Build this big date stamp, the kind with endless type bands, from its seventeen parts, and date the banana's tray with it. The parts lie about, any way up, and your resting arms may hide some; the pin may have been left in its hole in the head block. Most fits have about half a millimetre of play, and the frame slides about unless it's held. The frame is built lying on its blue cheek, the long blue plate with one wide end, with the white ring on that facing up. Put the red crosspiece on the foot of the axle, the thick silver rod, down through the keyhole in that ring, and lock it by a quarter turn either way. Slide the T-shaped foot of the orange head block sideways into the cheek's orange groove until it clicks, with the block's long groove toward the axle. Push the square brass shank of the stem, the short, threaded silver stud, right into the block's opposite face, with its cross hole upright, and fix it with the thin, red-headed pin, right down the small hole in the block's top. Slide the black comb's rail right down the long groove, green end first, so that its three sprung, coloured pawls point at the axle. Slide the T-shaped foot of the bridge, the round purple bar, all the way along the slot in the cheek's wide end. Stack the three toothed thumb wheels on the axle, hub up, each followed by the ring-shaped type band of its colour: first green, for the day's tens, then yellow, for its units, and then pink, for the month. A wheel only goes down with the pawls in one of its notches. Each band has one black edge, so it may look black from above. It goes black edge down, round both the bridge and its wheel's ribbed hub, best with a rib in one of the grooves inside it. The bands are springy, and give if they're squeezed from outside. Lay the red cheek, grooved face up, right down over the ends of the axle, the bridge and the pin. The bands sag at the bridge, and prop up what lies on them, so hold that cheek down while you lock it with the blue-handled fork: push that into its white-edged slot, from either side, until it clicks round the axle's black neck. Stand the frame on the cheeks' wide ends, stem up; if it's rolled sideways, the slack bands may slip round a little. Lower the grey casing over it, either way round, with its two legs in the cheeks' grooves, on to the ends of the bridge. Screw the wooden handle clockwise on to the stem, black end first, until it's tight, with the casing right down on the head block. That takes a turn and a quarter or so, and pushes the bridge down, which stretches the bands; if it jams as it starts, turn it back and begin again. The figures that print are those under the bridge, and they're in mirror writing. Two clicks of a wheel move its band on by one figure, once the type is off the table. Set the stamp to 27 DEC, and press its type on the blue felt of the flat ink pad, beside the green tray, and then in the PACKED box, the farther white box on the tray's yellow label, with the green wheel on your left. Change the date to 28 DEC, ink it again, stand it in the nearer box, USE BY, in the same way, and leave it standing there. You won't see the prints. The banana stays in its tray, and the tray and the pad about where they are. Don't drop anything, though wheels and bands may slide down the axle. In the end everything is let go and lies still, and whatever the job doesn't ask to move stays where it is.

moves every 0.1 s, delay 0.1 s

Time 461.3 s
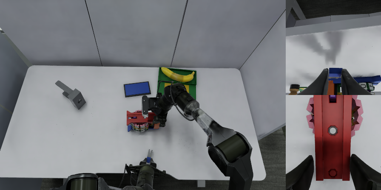C562 R516711334475597497497502600046 L512727294509577563401501514017

R506516492495500496490 L488450545509483500490
R506517493495499496490 L486455540507484500490
R506517493495499495490 L488468528505489501490
R507517493495499495490 L491479519503492501490
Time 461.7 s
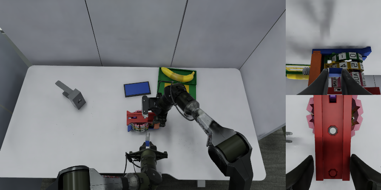C562 R516711334475597497497502600046 L510714309498572569400501497017

R507517493495500495490 L493486512503495500490
R506516492495500496490 L495489508502496500490
R506516492495500496490 L496491507502497500490
R506517492495499496490 L497493508
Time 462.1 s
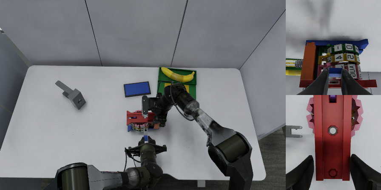C562 R516711334475597497497502600046 L508712313495571570400501492017

R507517493495499495490 L498494507
R507517493495499495490 L499494506
R507517493495500496490 L501493505
R506517492495500496490 L501492504
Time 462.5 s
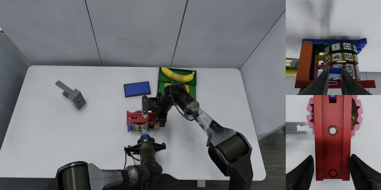C562 R516711334475597497497502600046 L507713315493571570400500490017

R506517492495500496490 L501492503
R506517492495499495490 L501491503
R507517493495499495490 L501491503
R507517493495500495490 L502491503
R506517492495500496490 L501492502
R506516492495500496490 L500493502
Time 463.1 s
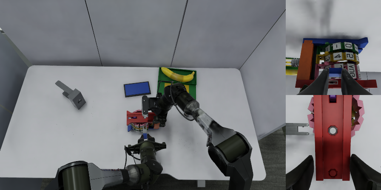C562 R516711334475597497497502600046 L508713315494571570400501491017

R506516493495499496490 L499495501
R507517493495499495490 L499496500
R507517493495499495490 L500497500
R507517493495500496490
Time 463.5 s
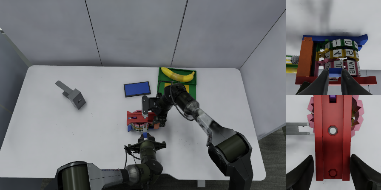C562 R516711334475597497497502600046 L507711316493570571400500490017

R506516492495500496490
R506517492495499496490
R506517492495499495490
R507517493495500495490 L500500501
R507517493495500496490 L499499504
R506516492495500496490 L498499505
R506516492495499496490 L498500507
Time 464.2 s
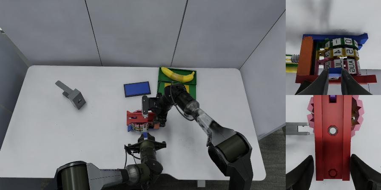C562 R516711334475597497497502600046 L507711316493570571400500490017

R506517492495499495490 L499501506
R507517493495499495490 L500501505
R507517493495500496490 L501500503
R506516492495500496490 L501500502
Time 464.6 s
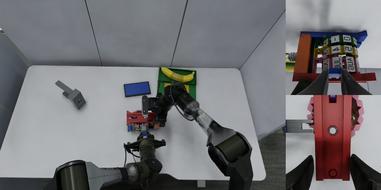C562 R516711334475597497497502600046 L507710317493570571401500490016

R506517492495499496490 L501501502
R506517492495499495490 L501503502
R507517493495500495490 L501504503
R507517493495500495490 L502505503
R506516492495500496490 L501503502
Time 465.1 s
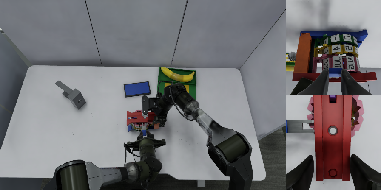C562 R516711334475597497497502600046 L507710318493570571400500490016

R506517492495499496490 L501502502
R506517492495499496490 L501501503
R507517493495500495490 L501501503
R507517493495499495490 L501501504
R506517493495499496490 L501502505
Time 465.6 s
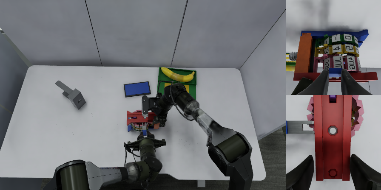C562 R516711334475597497497502600046 L507710318493570571400500491016

R506516492495499496490 L501503506
R506516492495499496490 L501503507
R507517492495499495490 L500503509
R507517492495499495490 L500500500500500500490
R506517492495499495490 L500500500
R506516491495499496490
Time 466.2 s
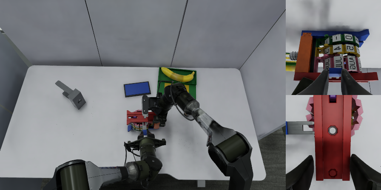C562 R516711335475597497498502600046 L507710318494570571400500491016

R506517491495499496490
R506517491495499496490 L498500499
R506517492495499495490 L497501496
R506517492495499495490 L499502496497498499490
R506517492495499495490 L501504497494499498490
R506516491495499496490 L501505497494499498490
R506517491495499496490 L501504498496499498490
R506517492495499496490 L501503498497499498490
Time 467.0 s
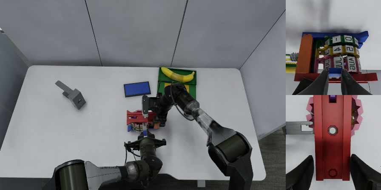C562 R516711335475597497498502600046 L507710318493572569400500490016

R506517492495499495490 L501503499
R506517492495499495490 L501503499
R506516492495499495490 L501503499
R506516492495499496490 L501502499
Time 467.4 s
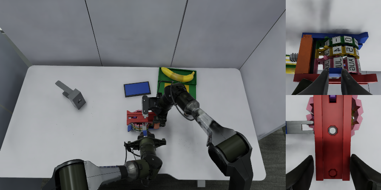C562 R516711335475597497498502600046 L507710318493573568401501490016

R506517492495499496490
R506517492495499496490
R506517492495499495490 L500500501
R506517492495499495490 L500500503
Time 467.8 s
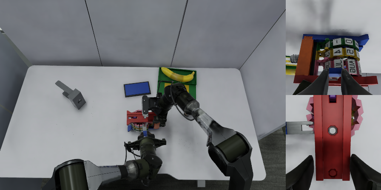C562 R516711335475597497497502600046 L507711317494574568401501489016

R506517492495500495490 L500500503
R506516492495500496490
R506516492495500496490
R506517492495499496490
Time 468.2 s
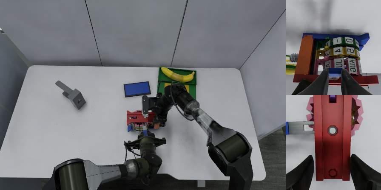C562 R516711335475597497497502600046 L507711318494574567401502489016

R506517492495499495490
R506517492495499495490
R506517492495500495490
R506516492495500496490
R506517492495500496490
R506517492495499496490
R506517492495499495490 L500501497501501501490
R506517492495499495490 L501501494
R506517492495500495490 L501501491
R506516492495500496490 L500501492
R506517492495500496490 L498501497
R506517492495499496490 L495501501
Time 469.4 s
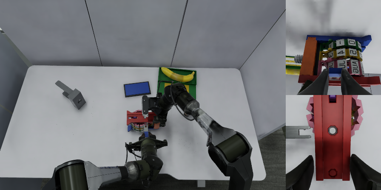C562 R516711335475597497497502600046 L509711316496574568400502491016

R506517492495499495490 L494501503
R506517492495499495490 L494501505
R506517492495500495490 L494501504
R506516492495500496490 L496501503
R506516492495500496490 L497501501
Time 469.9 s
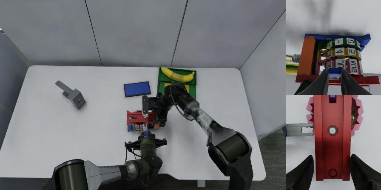C562 R516711335475597497497502600046 L508711317495574568401502490016

R506517492495499496490 L497501501
R506517492495499495490 L497501500
R506517492495499495490 L497501500
R506517492495500495490 L497501500
R506516492495500496490 L498501500
R506516492495500496490
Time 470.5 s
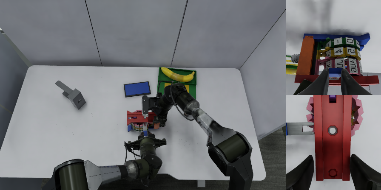C562 R516711335475597497497502600046 L508711318494573568400502490016

R506517492495499496490
R506517492495499495490
R506517492495499495490 L501500500
R506516492495500495490 L503501499
R506516492495500496490 L503500499
R506517492495500496490 L503500499
R506517492495499496490 L503499500
R506517492495499495490 L503499500
R506517492495499495490 L503499499
R506517492495500495490 L503499499
R506516492495500496490 L503499499
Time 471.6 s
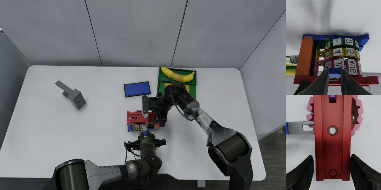C562 R516711335475597497497502600046 L507711318494573568400501490016

R506516492495500496490 L502500500
R506517492495499496490
R506517492495499495490
R506517492495499495490
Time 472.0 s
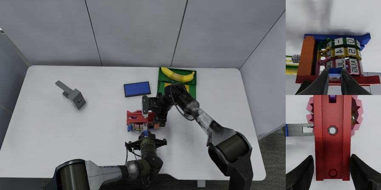C562 R516711335475597497497502600046 L508711318494573568400501490016

R506517492495500495490 L500499500
R506516492495500496490
R506516492495500496490 L500499503
R506517492495499496490 L500499504
R506517492495499495490 L500500506
R506517492495499495490 L499500507
R506517492495500495490 L498501508
R506516492495500496490 L498500509
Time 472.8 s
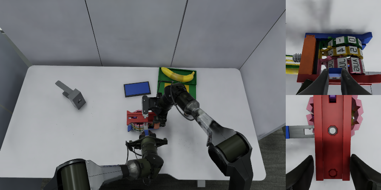C562 R516711335475597497497502600046 L509711318494573568400501491016

R506516492495500496490 L499500509
R506517492495499496490 L500500509
R506517492495499495490 L500499510
R506517492495499495490 L500499510
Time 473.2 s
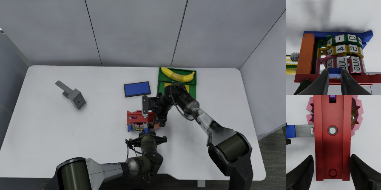C562 R516711335475597497497502600046 L508711321494573568400501490016

R506517492495500495490 L500500508
R506516492495500496490 L500500505
R506516492495499496490 L500500504
R506517492495499496490 L500500503
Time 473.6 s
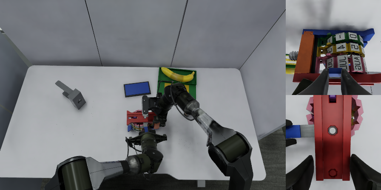C562 R516711335475597497497502600046 L508711322494573568401501490016

R506517492495499495490 L500500503
R506517492495499495490 L500500503
R506517492495500495490 L500499502
R506517492495500496490
R506516492495499496490
R506516492495499496490
R506517492495500495490 L499502500
R506517492495499495490 L498505499
R506517492495499495490 L498506499
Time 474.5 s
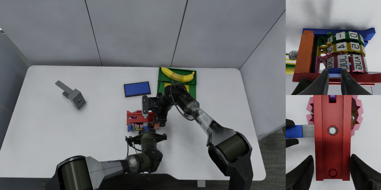C562 R516711335475597497497502600046 L508711323494573568400501490016

R506516492495499496490 L497508498
R506516492495500496490 L496510497498500501490
R506517492495500496490 L496510496
R506517492495499495490 L496509499
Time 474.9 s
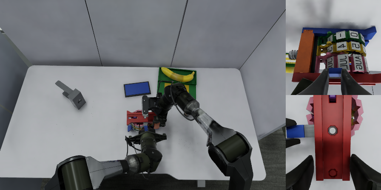C562 R516711335475597497497502600046 L508711323495572569400501491016

R506517492495499495490 L495508501499500502490
R506517492495500495490 L494507502
R506516492495500496490 L494508504
R506516492495499496490 L494508506
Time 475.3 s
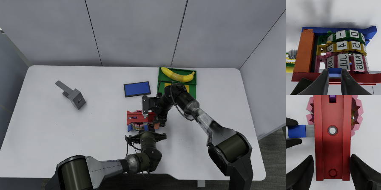C562 R516711335475597497497502600046 L508711324495572569400502491016

R506517492495499496490 L494507506
R506517492495499495490 L494507506
R506517492495499495490 L494507506
R506517492495500495490 L494507506
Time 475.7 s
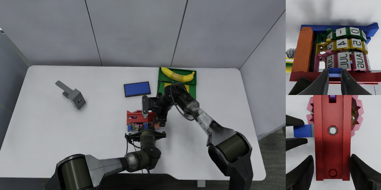C562 R516711335475597497497502600046 L508711326496572569400501492016

R506516492495500496490 L494507505
R506516492495499496490 L495507503
R506517492495499496490 L495507501
R506517492495499495490 L495507501
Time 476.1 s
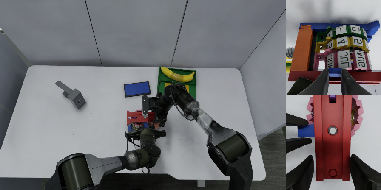C562 R516711335475597497498502600046 L508711327496572569400501493016

R506517492495499495490 L495507501
R506517492495499495490 L495507501
R506516492495500496490 L495507501
R506516492495500496490 L495507501
R505513493496499496490 L496504501
R504510495497499497490 L497502501500498501490
R503506497498499498490 L497500501
R501502500499500499490 L497499501501499500490
R501500501500499500490 L497499501500499500514
R500497502 L497500501500499500512
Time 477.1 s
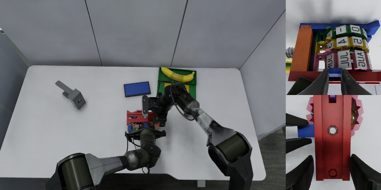C562 R516711335475597497498502600046 L508711327496572569400501493017

R500498502500499500527 L497500501500499500510
R500498501500500500527
R500498501500500500524 L501500498
R499497501501500500505 L501500498
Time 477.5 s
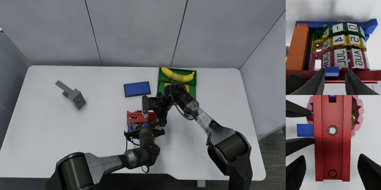C562 R516712335476597496497503600072 L507711328494572569400500491027

R499497501 L501500498
R500497501 L501500498
R500497501 L501500498
R500497501 L501497496
R500497501 L501495493
R501494501 L499486487
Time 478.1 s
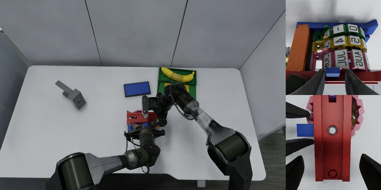C562 R516712335476597496497503600072 L507711327495572569400500492027

R502490501 L495478481500498500500
R504481501502501501500 L477473481498492497500
R506473501503501502500 L461472484497488495500
R510464495505501504500 L440472490496480489500
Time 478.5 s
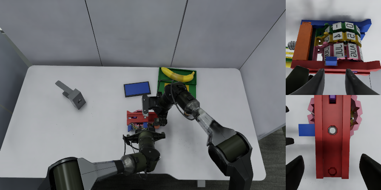C562 R516708335475597498496501600072 L503703322495573568401504488027

R515458490506502505500 L427472495495473484500
R522465478504501507500 L423471498495467478500
R525474469502499510500 L426471497495464474500
R526496471498498516500 L434472494497464472500
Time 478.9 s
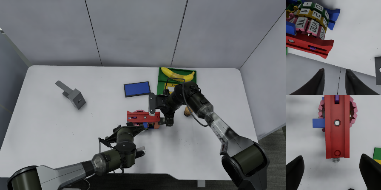C562 R521696330470595503498496600072 L482694322490577563409520462027

R525511478496498521500 L440473492498464471500
R515528502496500521500 L448474490499465470500
R506538521496501519500 L453474489500466469500
R499535531498502513500 L458475488501466468500
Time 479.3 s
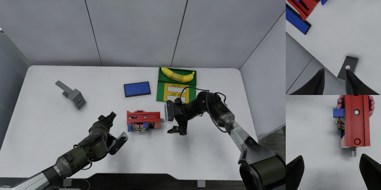C562 R529700324451587498497500600072 L462685321492581559441544432027

R497531530499502508500 L462475487502466468500
R496520523500501504500 L466476486502466467500
R496512518 L469476486503467467500
R498506511 L473478486503467467500
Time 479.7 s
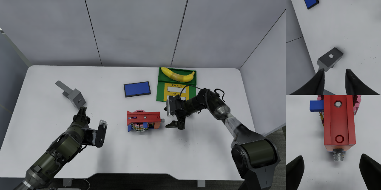C562 R528710333444583498499502600072 L447676318497581559488558419027

R499503507 L477480486504467467500
R500502504 L481484488503468469500
R500501503 L484488490503470470500
R500501502 L488497494500475475500
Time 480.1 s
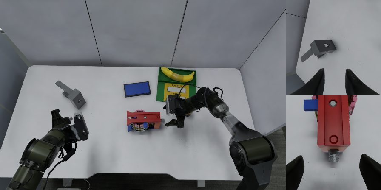C562 R528711335444583498498501600072 L438671313502579561536556426027

R500501502 L492504498497479479500
R500501502 L497507501496485485500
L499507502497490490500
L501505501498495494500
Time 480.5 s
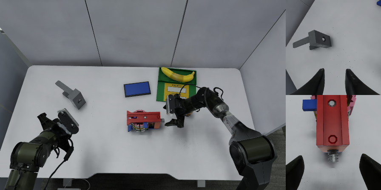C562 R528711335443582498499501600072 L434672312504580560563544436027

L501503501498497496500
L502501502499498497500
L502501501
L502500501
